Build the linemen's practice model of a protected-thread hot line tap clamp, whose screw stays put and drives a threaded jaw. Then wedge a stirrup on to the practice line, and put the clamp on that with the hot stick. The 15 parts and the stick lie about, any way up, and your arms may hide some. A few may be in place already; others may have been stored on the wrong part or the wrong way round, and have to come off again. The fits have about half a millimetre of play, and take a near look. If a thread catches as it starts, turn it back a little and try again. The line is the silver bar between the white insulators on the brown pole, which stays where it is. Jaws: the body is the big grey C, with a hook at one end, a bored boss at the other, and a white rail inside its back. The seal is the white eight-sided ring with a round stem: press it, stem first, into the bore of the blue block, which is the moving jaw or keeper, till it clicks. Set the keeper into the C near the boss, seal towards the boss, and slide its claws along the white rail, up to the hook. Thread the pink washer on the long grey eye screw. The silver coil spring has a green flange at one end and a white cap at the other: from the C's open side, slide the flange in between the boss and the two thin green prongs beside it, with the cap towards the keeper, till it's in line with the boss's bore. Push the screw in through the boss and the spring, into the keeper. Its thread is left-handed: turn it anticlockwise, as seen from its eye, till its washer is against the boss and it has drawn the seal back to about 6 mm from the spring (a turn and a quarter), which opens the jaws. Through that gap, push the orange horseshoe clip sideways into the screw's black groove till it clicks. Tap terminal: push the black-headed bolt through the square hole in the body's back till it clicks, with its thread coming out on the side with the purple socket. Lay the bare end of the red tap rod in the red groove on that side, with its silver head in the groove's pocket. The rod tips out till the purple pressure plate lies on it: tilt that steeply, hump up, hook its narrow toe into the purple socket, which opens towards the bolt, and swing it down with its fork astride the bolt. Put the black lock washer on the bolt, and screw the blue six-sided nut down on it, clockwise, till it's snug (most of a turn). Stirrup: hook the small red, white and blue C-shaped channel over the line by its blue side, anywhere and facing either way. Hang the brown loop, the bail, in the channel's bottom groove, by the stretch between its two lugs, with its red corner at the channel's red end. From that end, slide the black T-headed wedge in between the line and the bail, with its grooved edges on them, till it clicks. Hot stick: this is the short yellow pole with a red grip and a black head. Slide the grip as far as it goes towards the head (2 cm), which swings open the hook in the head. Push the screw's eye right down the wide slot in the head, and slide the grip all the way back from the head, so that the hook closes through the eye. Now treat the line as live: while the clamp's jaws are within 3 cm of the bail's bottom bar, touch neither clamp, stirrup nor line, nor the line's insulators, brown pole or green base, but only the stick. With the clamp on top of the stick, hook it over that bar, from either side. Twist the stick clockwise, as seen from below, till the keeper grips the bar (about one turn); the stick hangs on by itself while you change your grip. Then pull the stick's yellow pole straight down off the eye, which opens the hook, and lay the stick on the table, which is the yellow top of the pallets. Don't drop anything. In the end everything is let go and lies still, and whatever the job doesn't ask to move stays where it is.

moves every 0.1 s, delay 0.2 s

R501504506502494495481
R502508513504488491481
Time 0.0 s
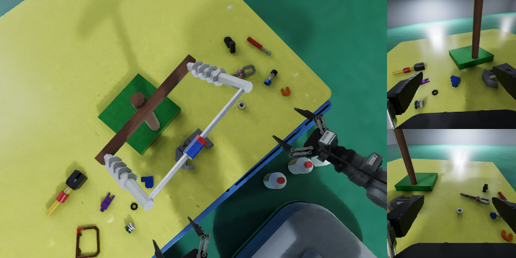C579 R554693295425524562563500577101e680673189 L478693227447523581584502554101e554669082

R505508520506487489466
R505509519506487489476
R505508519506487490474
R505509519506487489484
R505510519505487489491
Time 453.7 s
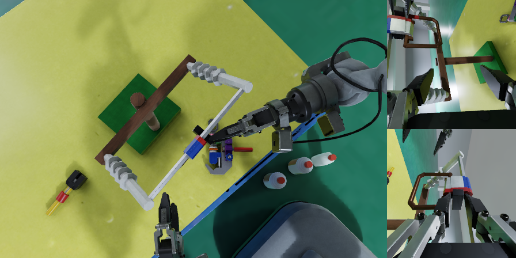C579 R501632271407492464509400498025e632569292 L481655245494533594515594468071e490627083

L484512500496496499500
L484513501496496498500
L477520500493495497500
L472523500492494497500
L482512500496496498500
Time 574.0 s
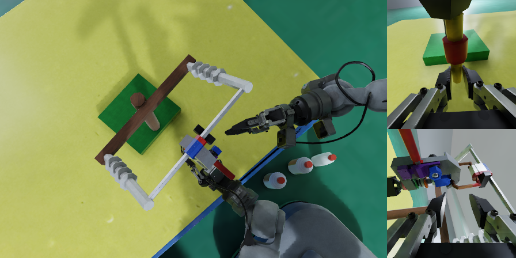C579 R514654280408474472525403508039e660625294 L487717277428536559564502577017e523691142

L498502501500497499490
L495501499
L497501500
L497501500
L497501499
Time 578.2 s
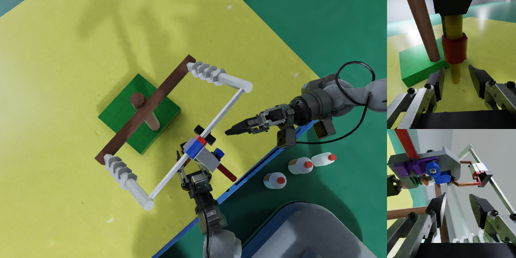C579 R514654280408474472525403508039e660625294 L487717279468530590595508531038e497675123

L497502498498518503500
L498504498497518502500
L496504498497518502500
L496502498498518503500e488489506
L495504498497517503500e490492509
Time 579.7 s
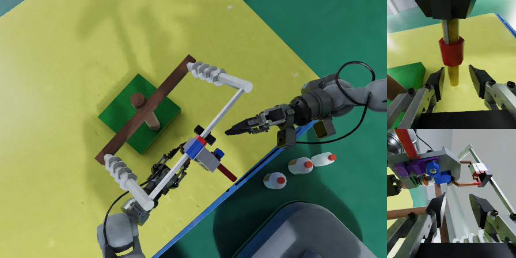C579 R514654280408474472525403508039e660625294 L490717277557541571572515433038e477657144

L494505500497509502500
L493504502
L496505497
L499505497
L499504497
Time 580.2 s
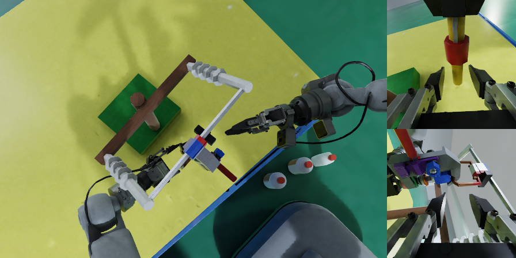C579 R514654280408474472525403508039e660625294 L489717278568545558558515420038e477654160

L499504497
L499504497
L500504497
L500504497
L500503498
L500503499
L500503499
L501503498
L501502498
L501502499
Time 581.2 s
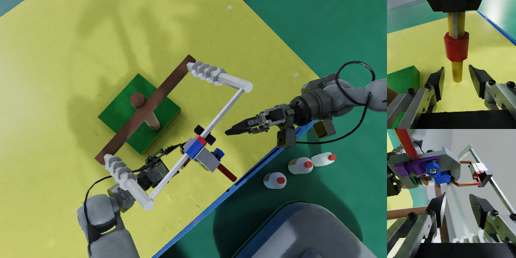C579 R514654280408474472525403508039e660625294 L488717278568545558559515420038e477654160

L500503499
L500503498
L501502498
L501502499
L501503499
L500503498500500500462
L501502498500501500462
L501503499500501500475
L500502499500500500485
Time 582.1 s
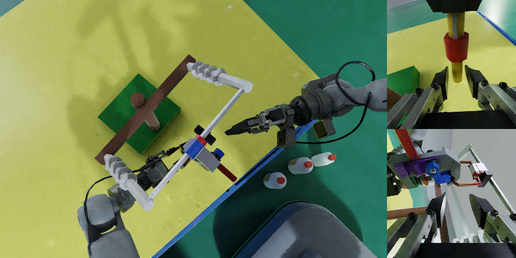C579 R514654280408474472525403508039e660625294 L488717278568545558558515420021e477654160

L500501499500500500485
L500502499500500500485
L500502499
L500502499
L500502499
L500502499
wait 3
L500501500500492499490
L500501500501484499490
L503501496502483498490
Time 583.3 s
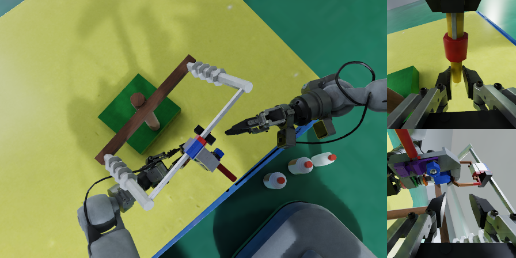C579 R514654280408474472525403508039e660625294 L488717278567544560560515422017e477655158

L507499497502484498490
L506499498502483498490
L505499498502483498490
L505500498502483498490
L504499498501483498490
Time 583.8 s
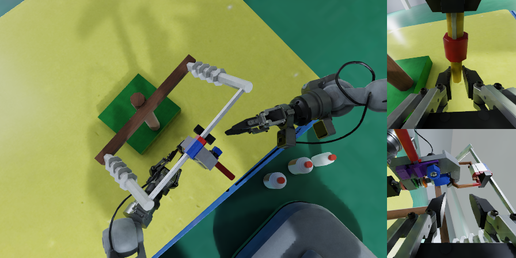C579 R514654280408474472525403508039e660625294 L486718279544540580583515447017e478658137

L505499498501483498490
L505499498502483498490
L505500498502483498490
L504500499502483498490
L504500499502483498490e520518488
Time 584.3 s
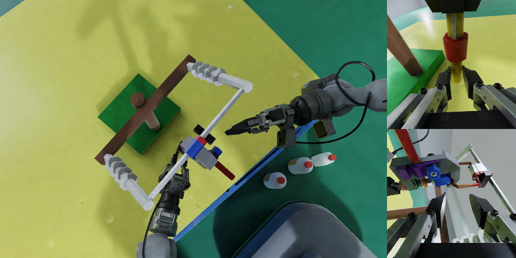C579 R514654280408474472525403508039e660625294 L486718279516536592596514478017e483661124

L504500499502483498490e522521492
L504500499502482498490
L503500499501482498490
L504501500501483497490
L502501500502483497490
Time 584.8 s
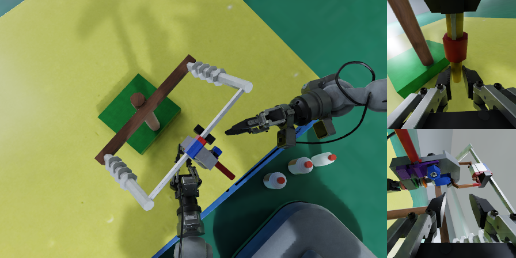C579 R514654280408474472525403508039e660625294 L486718278485533593599512512017e493670120

L501501500502482498490
L501501499502482498490
L502501499502482498490
L501501499501482498490
L500502500501482498490
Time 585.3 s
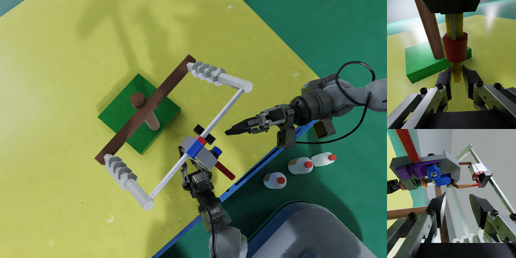C579 R514654280408474472525403508039e660625294 L486718278456530584589508544017e506681125

L499502500502482498490
L499502500502482498490
L498502500501482498490
L499502500501490499490
L499502501
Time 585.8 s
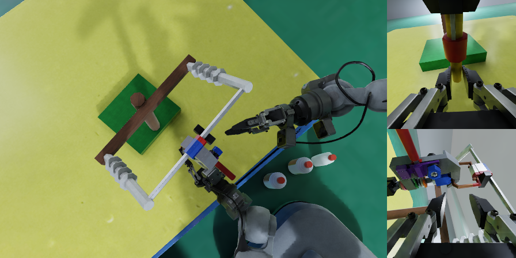C579 R514654280408474472525403508039e660625294 L486718278431529566570503571017e522691137

L497502499
L498502499
L498502499
L498502499
L499502499
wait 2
L499506500
L498510500
L499512500
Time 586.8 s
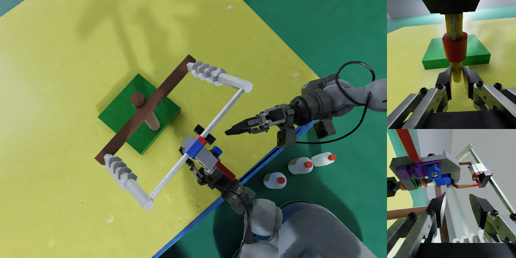C579 R514654280408474472525403508039e660625294 L485718278428529563566502575017e526692141

L499512500
L499512501e490497504
L499512501e488497505
L499503504
L500500504
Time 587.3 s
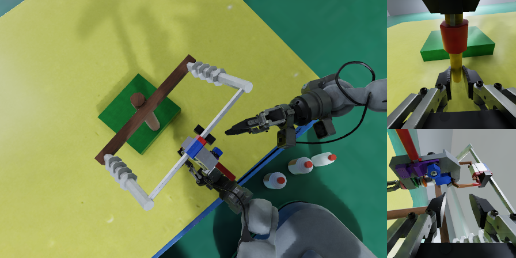C579 R514654280408474472525403508039e660625294 L484726278428531562566503575017e525692141

L501500504
L501499505
L501499505e491497505
L501499505e489497506
L501497505
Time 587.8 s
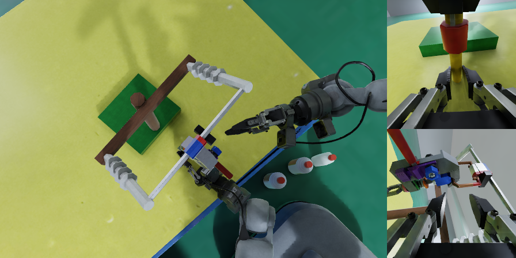C579 R514654280408474472525403508039e660625294 L484729278427531562565503576017e524692142

L501497503
L502496502
L502496502
L502497502
L502496502
L502496502
L502496502
L502496502
L502496502
L501497502
L500497502
